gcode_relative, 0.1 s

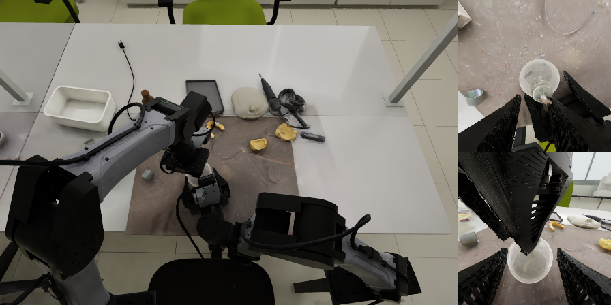R 304 76 34, 98 19 -7, 19 -98 2, 77. L 309 99 62, 0 -4 -100, -41 -91 4, 44. Camera 9 33 714, 47 -5 -88, -12 -99 0

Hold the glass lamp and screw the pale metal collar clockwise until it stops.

T1 G91 G1 X0.1 Y-1.0 Z-0.3 A0.0 B0.0 C0.0 S90.0
T2 G91 G1 X-4.1 Y18.9 Z-0.7 A-3.3 B-2.9 C-0.4 S52.9
